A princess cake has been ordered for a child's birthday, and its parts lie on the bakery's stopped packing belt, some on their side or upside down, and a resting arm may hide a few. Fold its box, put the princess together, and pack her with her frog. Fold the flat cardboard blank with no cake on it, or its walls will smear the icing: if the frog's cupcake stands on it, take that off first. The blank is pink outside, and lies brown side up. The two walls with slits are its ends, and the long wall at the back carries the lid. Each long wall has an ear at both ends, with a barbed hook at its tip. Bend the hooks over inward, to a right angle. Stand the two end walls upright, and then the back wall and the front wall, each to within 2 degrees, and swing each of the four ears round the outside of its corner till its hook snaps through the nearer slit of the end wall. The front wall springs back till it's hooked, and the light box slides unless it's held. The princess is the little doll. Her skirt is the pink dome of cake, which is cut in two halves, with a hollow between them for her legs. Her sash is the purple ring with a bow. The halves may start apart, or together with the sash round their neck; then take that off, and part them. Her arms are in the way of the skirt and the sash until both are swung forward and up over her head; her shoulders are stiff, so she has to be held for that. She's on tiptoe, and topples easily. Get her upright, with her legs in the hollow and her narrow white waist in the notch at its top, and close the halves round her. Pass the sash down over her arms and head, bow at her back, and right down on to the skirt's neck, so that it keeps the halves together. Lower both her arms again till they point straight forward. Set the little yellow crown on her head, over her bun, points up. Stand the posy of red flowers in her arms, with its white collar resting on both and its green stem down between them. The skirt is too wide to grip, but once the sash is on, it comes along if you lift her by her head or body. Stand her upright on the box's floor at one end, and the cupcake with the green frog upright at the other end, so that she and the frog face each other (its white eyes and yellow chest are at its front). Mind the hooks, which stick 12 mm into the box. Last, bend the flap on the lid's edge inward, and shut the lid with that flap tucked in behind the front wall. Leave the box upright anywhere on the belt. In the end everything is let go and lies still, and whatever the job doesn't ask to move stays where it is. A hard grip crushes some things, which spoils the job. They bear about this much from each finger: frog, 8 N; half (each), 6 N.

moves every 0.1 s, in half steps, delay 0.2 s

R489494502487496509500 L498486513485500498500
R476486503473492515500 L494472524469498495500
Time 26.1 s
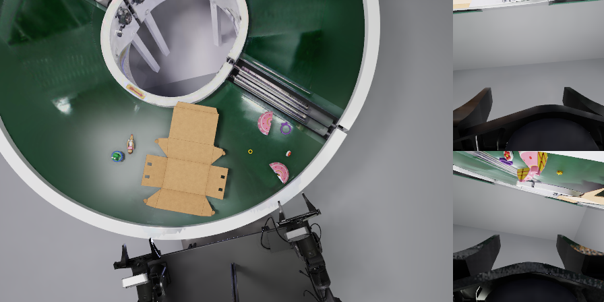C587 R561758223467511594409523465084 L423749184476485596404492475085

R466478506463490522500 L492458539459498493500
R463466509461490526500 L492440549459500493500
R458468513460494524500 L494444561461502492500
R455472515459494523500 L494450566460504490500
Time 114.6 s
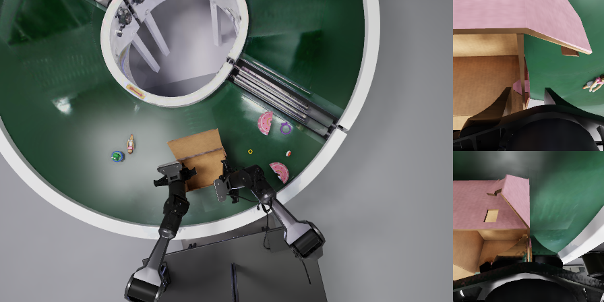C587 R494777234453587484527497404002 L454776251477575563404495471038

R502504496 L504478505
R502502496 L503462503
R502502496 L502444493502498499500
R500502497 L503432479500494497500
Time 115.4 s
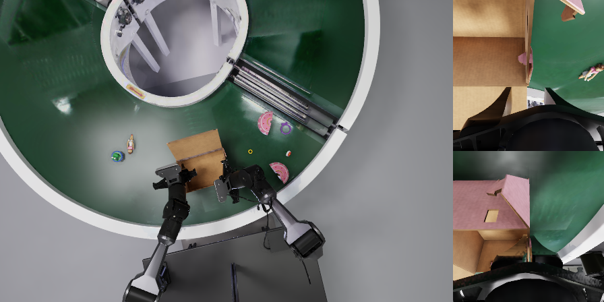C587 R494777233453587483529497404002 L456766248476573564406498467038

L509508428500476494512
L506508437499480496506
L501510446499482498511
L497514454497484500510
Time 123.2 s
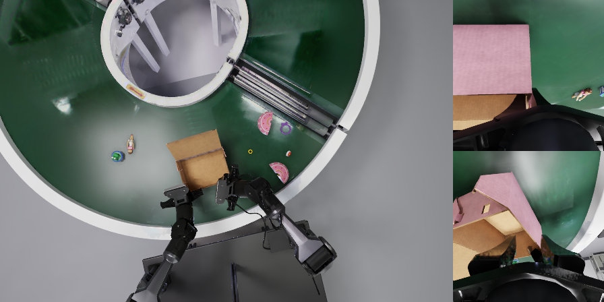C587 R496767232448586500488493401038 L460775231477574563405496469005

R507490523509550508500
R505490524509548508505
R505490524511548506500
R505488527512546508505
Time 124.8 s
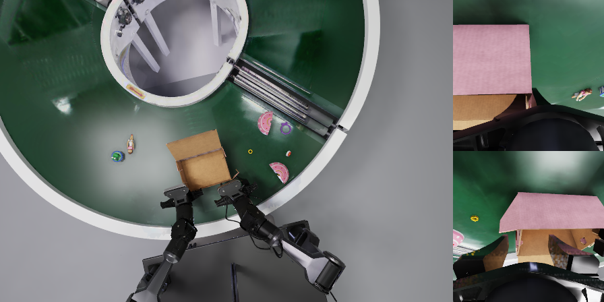C587 R505768236472584546408490461061 L460775231477574563405496469005

R490500519513526502500
R489496520514524504500
R489496520514524501500
R489496520514522501500
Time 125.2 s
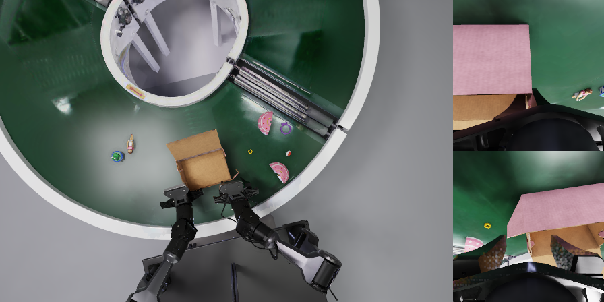C587 R506770236481584551402489482067 L460775231477574563405496469005

R490496519514522498500
R490492519514512498500
R490488519516500497500
R489486520516492497500
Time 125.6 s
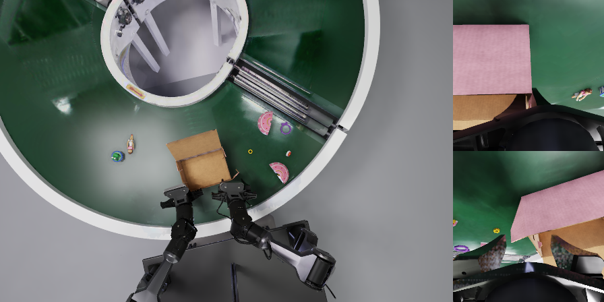C587 R507771236490584553401488501067 L460775231477574563405496469005

R489486520514488495500
R489486520514488495500
R489486520514488495500
R489486518514490495500
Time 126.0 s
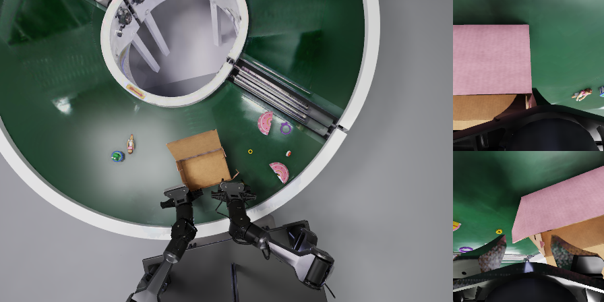C587 R507771236491584554401487504067 L460775231477574563405496469005

R489490515511490498500
R492492509507494499500
R495496504
hold
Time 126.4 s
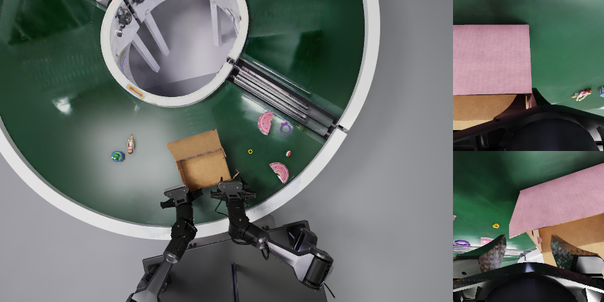C587 R506770238491581558401489499067 L460775231477574563405496469005

hold
hold
R501510502
R500522503
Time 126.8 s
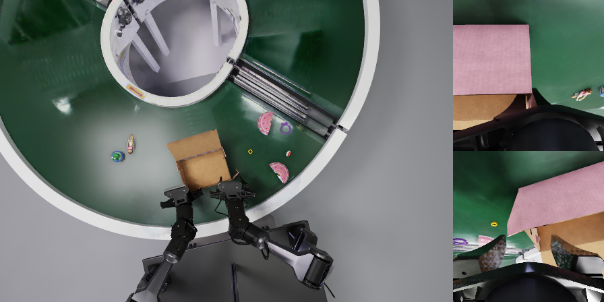C587 R505770239490580559401489498067 L460775231477574563405496469005

R500532503
R504538502
R506528500
R507518499
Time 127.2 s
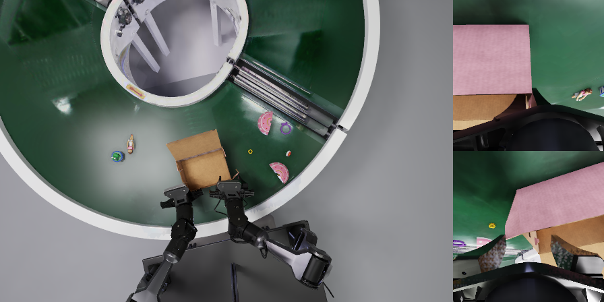C587 R504772239489580559401488498067 L460775231477574563405496469005

R507508499
R510506499
R509506498
R507508505499496496500
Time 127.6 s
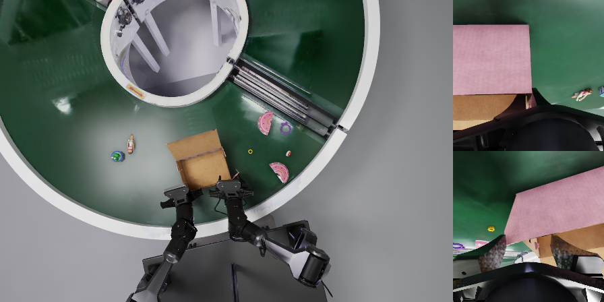C587 R504774239489580559401488498067 L460775231477574563405496469005

R505508512499492493500
R503508516501482486494
R503508516501474480494
R502502514503468482483
R499500514502464485486
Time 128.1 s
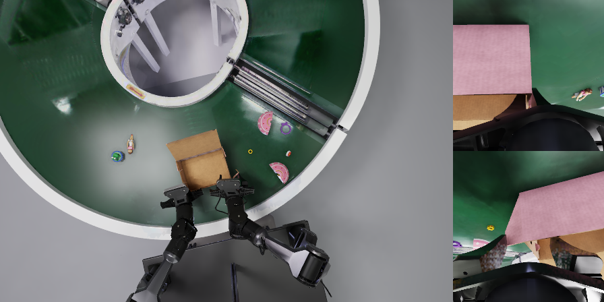C587 R505775241489580559401493492063 L460775231477574563405496469005

R496500514501472492479
R494498511499480496486
R494498505498490501493
R493498501498494504472
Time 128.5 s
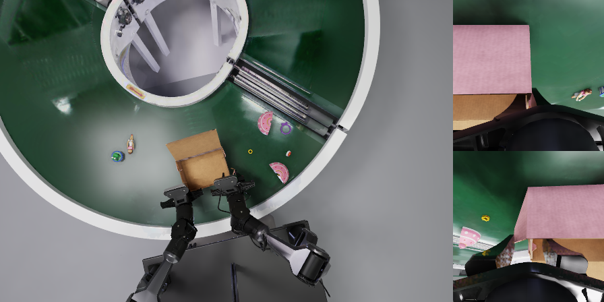C587 R505775244487580558403502475038 L460775231477574563405497469005

R492496499497498505472
R492498497497498505486
R493498495
R495498497
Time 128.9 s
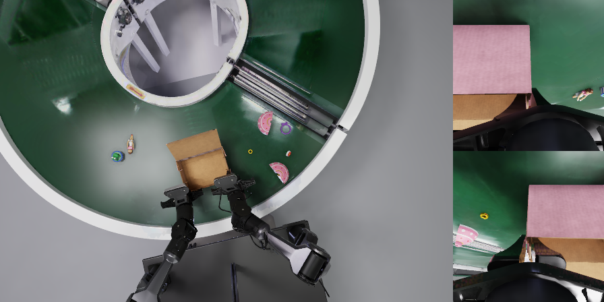C587 R505775245485580558404503472007 L460775231477574563405497469005

R495496497
R495496497
R495498497500500503493
R495496497500500503493
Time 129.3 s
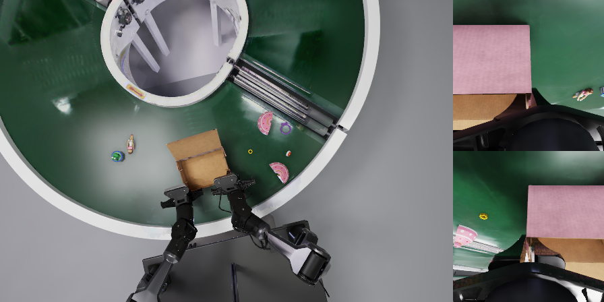C587 R505776245485581557404502471006 L460775231477574563405497469005

R496496498500500503495
R496498498501500502495
R496498498500500503495
R497500500
R498502501
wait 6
R499502498500500500533 L500500500500498500534
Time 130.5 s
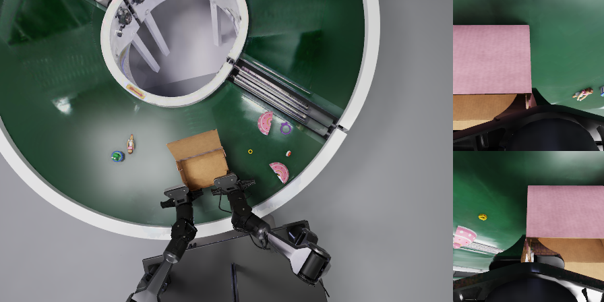C587 R505776245484581557404501471005 L460775231477574563405497469005

R499502498500500500533 L500500500500498500534
R502502499500500497524 L501500502502500499525
R510502502500500494505 L504500505503500497506
R510502502 L507498505
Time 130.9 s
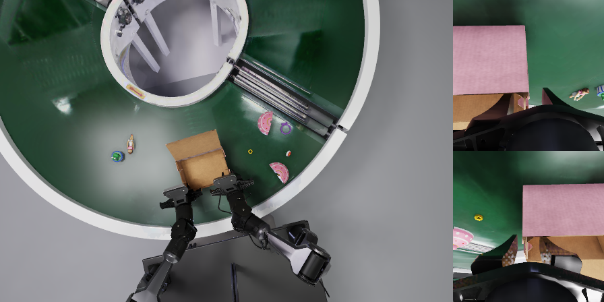C587 R503775244482581556404499471034 L459775230475574562405495468035

R510502502 L507498505
R510502502 L504498505
R507502502 L503498503
R504502502
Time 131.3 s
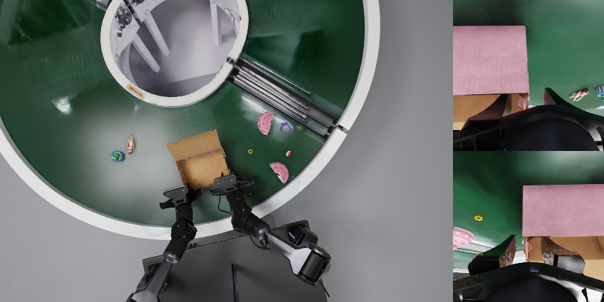C587 R503776244482581556404499471037 L459775231475574562405495468038

R503484503 L500484500
R501468502 L500468500
R504446489500496500500 L487442503497502500500
R504430478498490501500 L477418507
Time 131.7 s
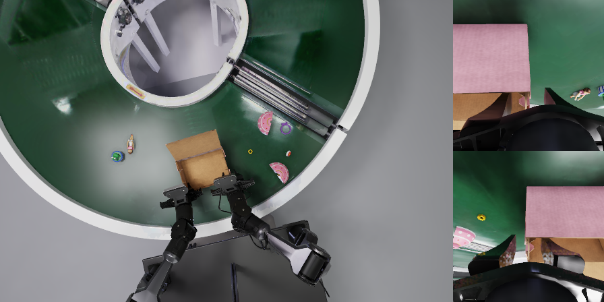C587 R504775244484581556404502471037 L460775231476574563405496468038

R507440457496482501500 L452428512494506500500
R506458439492476499500 L432448519493506498500
R506474428490472498500 L420464524492508499500
R505490445492478499500 L445474519495508497500
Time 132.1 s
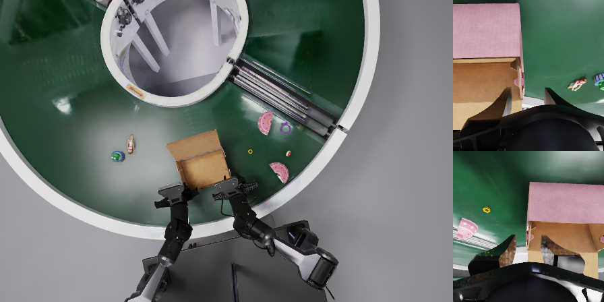C587 R506767240482582554406502465037 L455766233477576561405495470038

R505494445492478499505 L446478520497508497500
R506496439492478499505 L440480523496508495500
R506494428490474498500 L428480531496508495500
R502496445493480498500 L449484526499508496500
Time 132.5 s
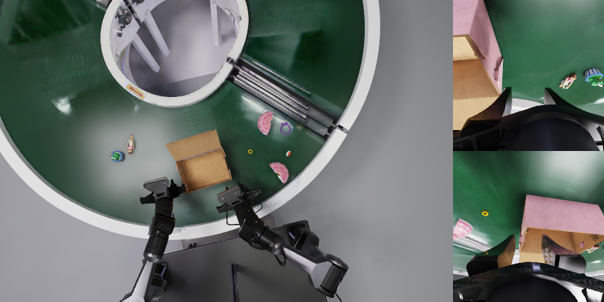C587 R508764231477585547411502454040 L444764235478579557404493474038

R498498464494486500500 L449490526498508494509
R494502478496490501500 L441490530498508494509
R494502481497492503500 L428488536496508493505
R493504485497494503500 L448486529499508496500
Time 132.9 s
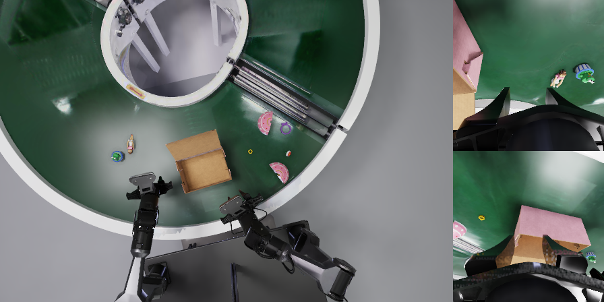C587 R510763223475587542417502445041 L433763238480582554403492477044

R492504488 L448486529500508494505
R491504492 L443484532499506493505
R492504494 L431482536499508493500
R490504495 L450482531502506493500
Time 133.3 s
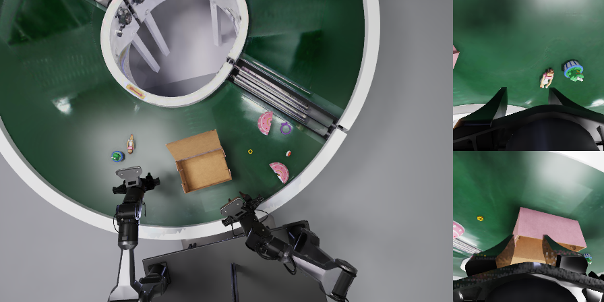C587 R510762222474587541418502443041 L421764242483585550402491482049

R490504495 L450484531502506493506
R492502497 L444486533501506492506
R490502498 L431486536499508493500
R492500499 L451484529502506493500
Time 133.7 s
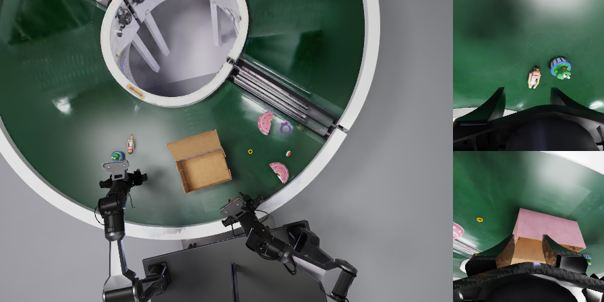C587 R510763221474588540418502443041 L410765245485588546401490486054

R494500500 L457496527502506493505
L458508528503506492505
L457514530503506492500
L471502525506504492500
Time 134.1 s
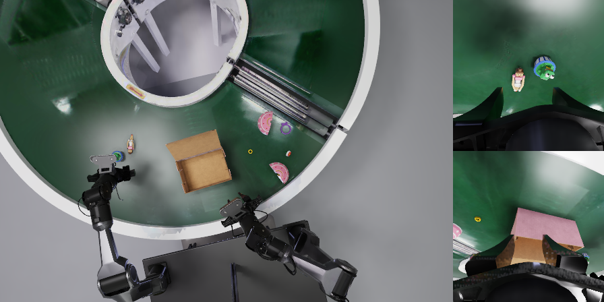C587 R509763221472587540418501442041 L399767249487590541401490490059

L484500522508504493505
L493498519508504493505
L493500519508504493500
L496496520509502492500
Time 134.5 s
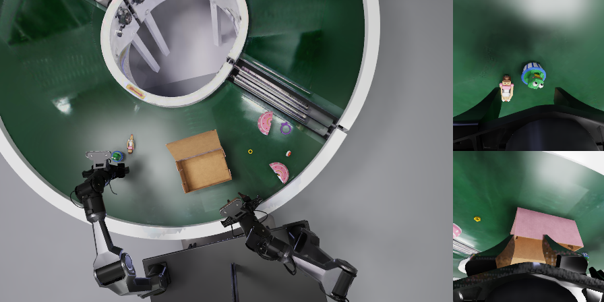C587 R509763221472587540418501442041 L393774251489592538401491493064

L500486518510500494500
L503480519513500494500
L503478519513500494500
L500480518513500494500
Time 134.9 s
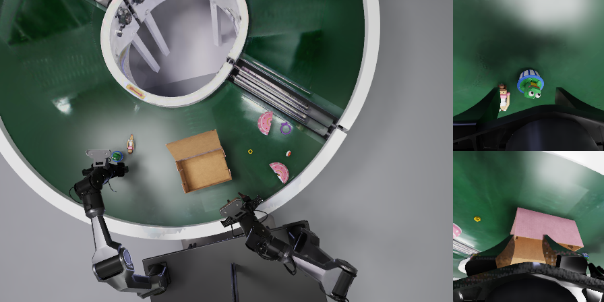C587 R509763221472587540418501442041 L391778251490593535400491496065

L499482520512500495500
L500482521513500494500
L500478521513500494500
L504472520514498495500
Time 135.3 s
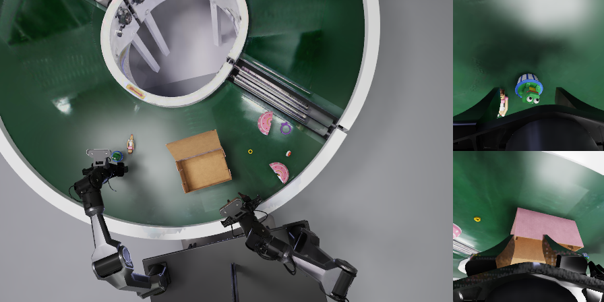C587 R509763221472587540418501442041 L389781251491594534400492497065

L506466519514498495500
L509464519514498495500
L509464519514498495500
L507464518514498495500
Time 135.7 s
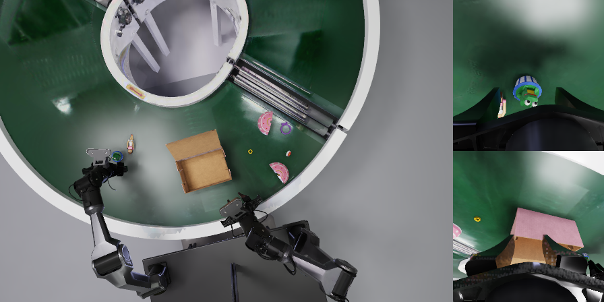C587 R509763221472587540418501442041 L389782251491594534400492497065

L507468515512498495500
L504474510510498496500
L502480506507500499500
L500488503
